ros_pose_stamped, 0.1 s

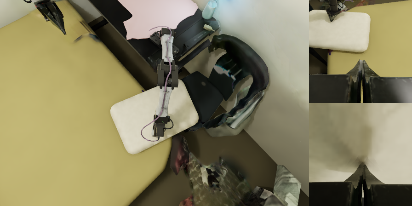R -320 -649 100, 14 -8 -99, -44 89 -13, 0. L -404 -49 518, -29 -94 -20, -96 30 -2, 0. Camera -538 -662 1111, 25 11 -96, 65 -76 8
right_pose: {position: {x: -0.3199, y: -0.6485, z: 0.1000}, orientation: {x: -0.230, y: 0.970, z: -0.055, w: 0.060}}
right_gripper: {position: 0.0000}
left_pose: {position: {x: -0.4037, y: -0.0487, z: 0.5181}, orientation: {x: 0.454, y: -0.627, z: 0.382, w: 0.505}}
left_gripper: {position: 0.0000}

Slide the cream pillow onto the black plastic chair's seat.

right_pose: {position: {x: -0.3027, y: -0.6434, z: 0.0726}, orientation: {x: -0.242, y: 0.964, z: -0.062, w: 0.089}}
